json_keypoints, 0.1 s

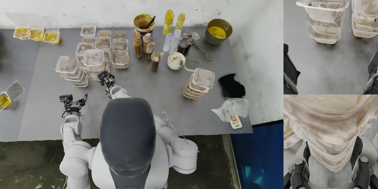R 556 227 109, 79 58 -21, 59 -81 1, 76. L 387 383 153, 96 10 -27, 10 -99 0, 120. Camera 45 -46 1114, 33 -1 -94, -2 -100 0
{"right": {"points": [461.7, 158.0, 134.3, 528.2, 265.8, 108.9, 584.8, 188.5, 109.6]}, "left": {"points": [271.8, 371.6, 185.3, 393.8, 313.6, 153.1, 379.7, 452.7, 152.7]}}

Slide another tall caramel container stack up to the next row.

{"right": {"points": [461.5, 159.3, 135.5, 528.0, 267.0, 110.1, 584.2, 190.7, 110.7]}, "left": {"points": [271.8, 371.6, 185.1, 393.9, 313.6, 153.0, 379.7, 452.8, 152.6]}}
